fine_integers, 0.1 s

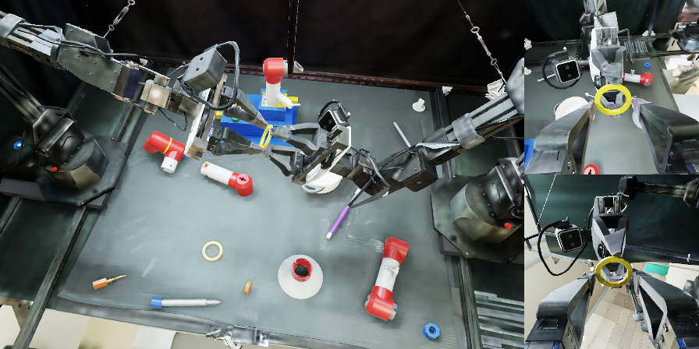R -59 -9 302, 0 91 41, 0 41 -91, 43. L -57 9 308, 0 -91 -42, -100 1 -1, 44. Camera -426 -59 777, 53 9 -84, 15 -99 -2
-5916,-902,30208,-11479,19,49,4332,-5725,949,30788,15107,-15311,9803,4376

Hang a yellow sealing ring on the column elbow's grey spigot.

-5916,-901,30207,-11499,16,53,4022,-5708,984,30544,15199,-15293,9759,3986
